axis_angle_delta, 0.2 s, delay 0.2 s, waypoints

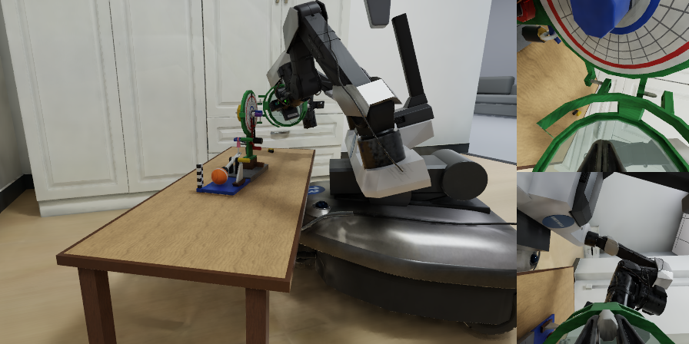R 168 -178 532, -7 100 1, 0 -1 100, 14. L 261 -132 522, 49 -81 -31, 37 -13 92, 0. Camera 76 1048 600, 21 -95 -25, -98 -21 0

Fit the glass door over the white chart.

right position: 0.0 0.0 -0.9; rotation: -0.41 -0.91 -0.11 0.6; gripper: 0.0
left position: 0.0 0.0 -0.1; rotation: -0.91 0.41 -0.12 0.2
